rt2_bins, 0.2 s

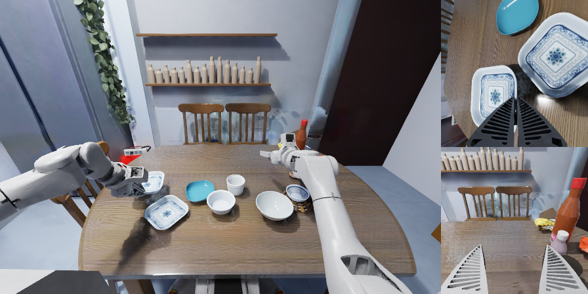R 518 -238 155, 91 -1 -42, -2 -100 -1, 119. L 325 354 75, 54 -8 -84, -84 -14 -52, 2. Base. Camera -242 24 592, 88 0 -47, 0 -100 0

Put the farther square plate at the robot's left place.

0 128 128 128 128 128 128 2 128 128 128 127 128 129 255 128 128 128
